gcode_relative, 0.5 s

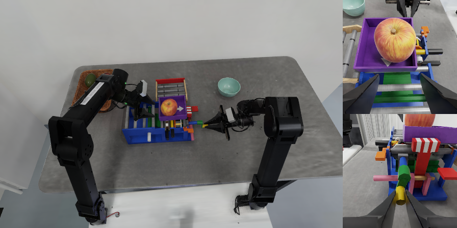R 322 -167 88, 3 97 -26, 100 -3 2, 14. L 370 74 176, -3 -74 -68, -100 4 0, 61. Camera -134 23 865, 57 -4 -82, -8 -100 -1

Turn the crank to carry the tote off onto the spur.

T1 G91 G1 X-7.0 Y0.5 Z6.0 A0.0 B0.0 C0.0 S0.0
T2 G91 G1 X0.0 Y0.0 Z0.0 A0.0 B0.0 C0.0 S60.1
